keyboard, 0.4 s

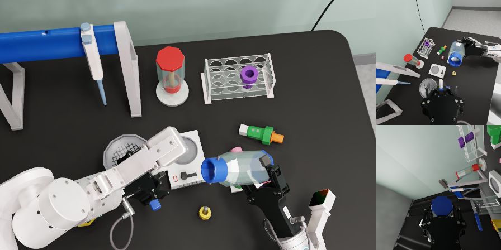R 123 806 260, -46 -34 82, -55 84 3, 58. L -56 758 238, 46 76 46, 53 17 -83, 11. Camera 1007, 0 92 39, 100 0 0

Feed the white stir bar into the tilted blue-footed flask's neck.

R> x13 L> d45 r33 s22 k2 e21 j8 x11
